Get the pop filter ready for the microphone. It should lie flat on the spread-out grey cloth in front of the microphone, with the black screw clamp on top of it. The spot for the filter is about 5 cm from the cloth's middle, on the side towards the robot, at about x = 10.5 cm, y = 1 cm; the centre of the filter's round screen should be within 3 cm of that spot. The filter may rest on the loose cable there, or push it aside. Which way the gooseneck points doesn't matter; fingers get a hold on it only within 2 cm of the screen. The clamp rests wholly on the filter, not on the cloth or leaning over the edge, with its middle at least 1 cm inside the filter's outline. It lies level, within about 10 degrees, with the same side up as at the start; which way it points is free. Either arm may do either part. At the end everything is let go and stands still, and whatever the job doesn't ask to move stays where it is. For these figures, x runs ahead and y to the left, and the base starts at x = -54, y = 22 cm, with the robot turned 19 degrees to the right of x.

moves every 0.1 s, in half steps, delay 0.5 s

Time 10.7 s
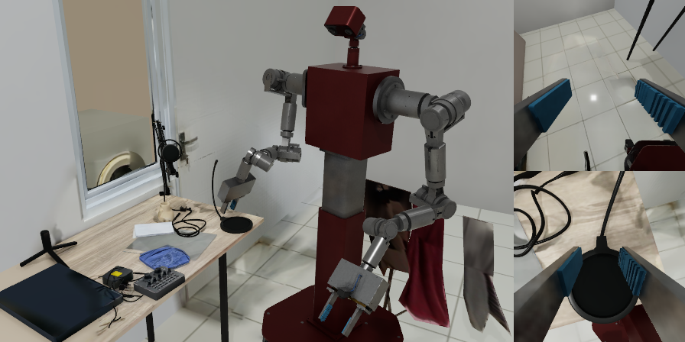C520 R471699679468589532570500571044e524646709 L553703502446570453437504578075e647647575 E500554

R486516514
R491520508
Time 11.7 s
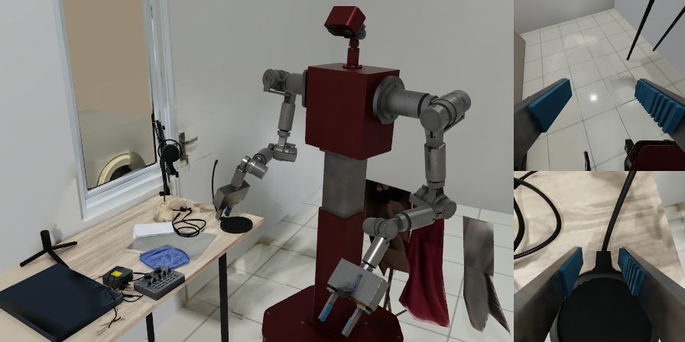C520 R465710684467589531569500572043e520646716 L553703502446570453437504578075e647647575 E500554

R500500500501500498483
R500500500501500498484
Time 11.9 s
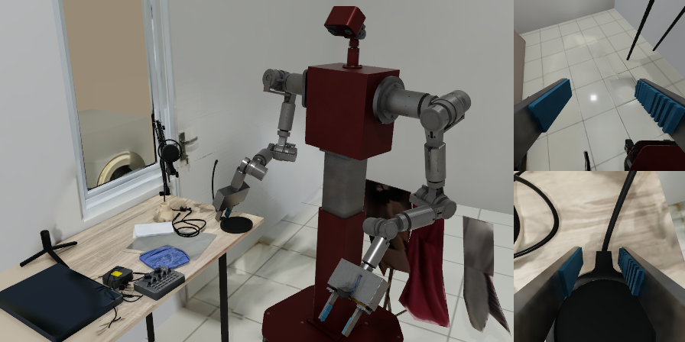C520 R465711684467589531569500572043e520646716 L553703502446570453437504578075e647647575 E500554

R500502500500500500484
R500488500
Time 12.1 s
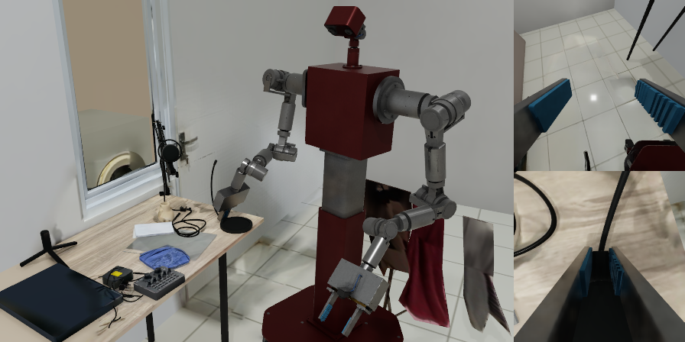C520 R465712685467589531569500573019e520646717 L553703502446570453437504578075e647647575 E500554

R500476500
R500472500
